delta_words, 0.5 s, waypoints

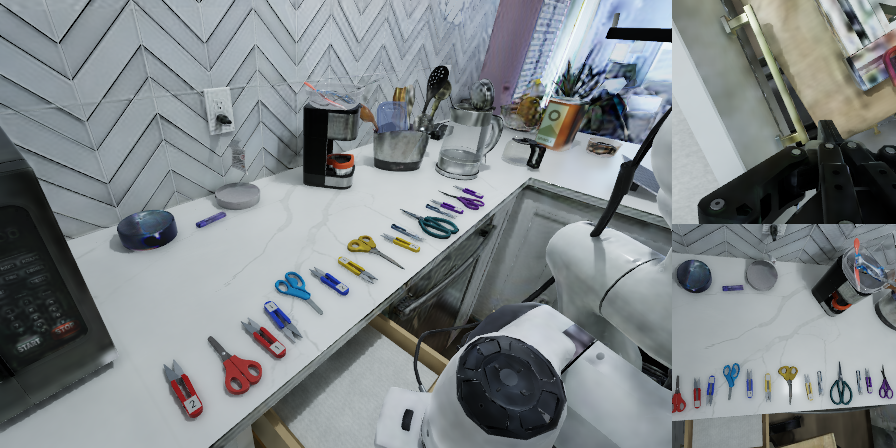R 170 547 189, 12 98 16, 38 11 -92, 0. Camera 478, 3 53 85, 100 -5 0

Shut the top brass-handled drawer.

R left 15 down 15 away 14 tipaway 0 open 1
